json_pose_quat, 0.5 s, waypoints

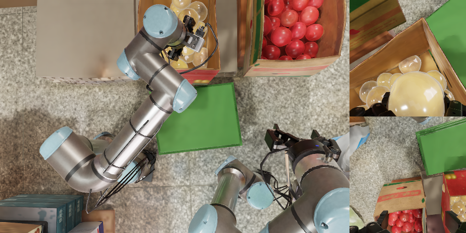R 261 -226 514, 46 -1 -89, 0 100 -1, 88. L 518 98 291, 18 -13 -98, -93 32 -21, 74. Camera 212 4 1205, 5 10 -99, 16 -98 -9
{"right": {"position": [0.261, -0.226, 0.514], "rotation": [0.235, -0.002, 0.972, -0.005], "gripper": 0.088}, "left": {"position": [0.518, 0.098, 0.291], "rotation": [0.036, -0.575, 0.811, -0.103], "gripper": 0.074}}

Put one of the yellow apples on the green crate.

{"left": {"position": [0.350, 0.071, 0.349], "rotation": [0.045, -0.430, 0.875, -0.219], "gripper": 0.036}}
